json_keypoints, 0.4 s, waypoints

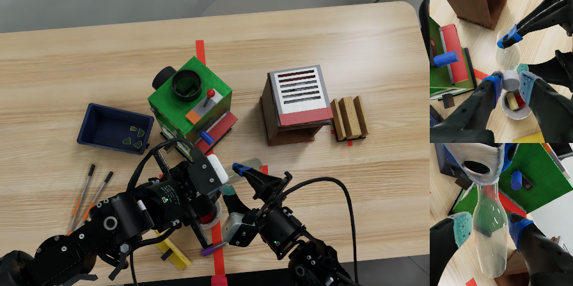R 265 -40 160, 80 55 -24, 54 -49 68, 36. L 250 -10 199, 31 -63 -71, -92 -40 -5, 17. Camera 149 0 813, 26 -3 -96, -10 -99 0
{"right": {"points": [169.0, -105.6, 188.9, 250.0, -26.1, 141.1, 280.1, -53.2, 179.0]}, "left": {"points": [212.4, 65.1, 284.4, 233.3, -17.4, 197.8, 267.1, -2.6, 199.7]}}

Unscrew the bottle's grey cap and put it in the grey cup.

{"right": {"points": [168.8, -105.3, 189.4, 259.6, -34.5, 154.2, 270.3, -44.3, 168.0]}, "left": {"points": [212.3, 66.4, 282.7, 244.9, -16.1, 201.3, 253.0, -0.8, 191.4]}}
